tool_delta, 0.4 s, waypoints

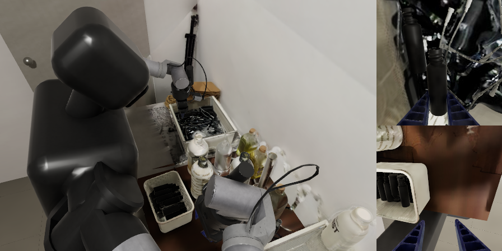R 36 708 301, -17 95 26, 38 30 -87, 39. L -35 872 983, 8 99 12, 19 11 -98, 23. Camera 906, 0 70 72, 100 0 0

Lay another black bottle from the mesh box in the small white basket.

R500500500500500500501 L507523408500501501488
